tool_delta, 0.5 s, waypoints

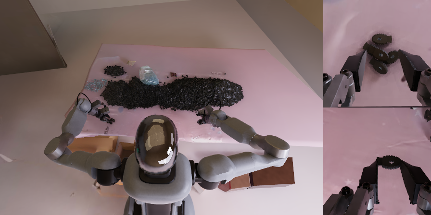R 289 1201 680, -18 90 40, 91 0 41, 29. L -422 1232 720, 38 91 16, 38 0 -93, 44. Camera 1273, 0 83 56, 100 0 0

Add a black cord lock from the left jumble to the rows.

R506461510534512441494 L500500500500500500499
